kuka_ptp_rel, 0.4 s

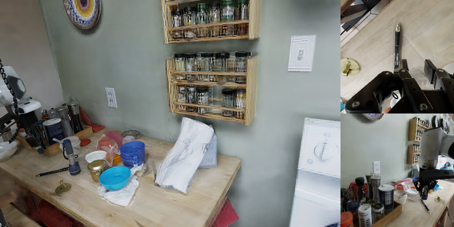R joints 14 -4 33 -149 -13 144 95, 307 291 106, 9 -14 -99, 62 78 -5, 32. Camera -57 -631 517, 77 54 -34, 55 -83 -8

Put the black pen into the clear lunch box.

PTP_REL {A1 -0.56, A2 3.55, A3 1.58, A4 -0.29, A5 -11.85, A6 0.25, A7 12.83}
GRIP(32.1)
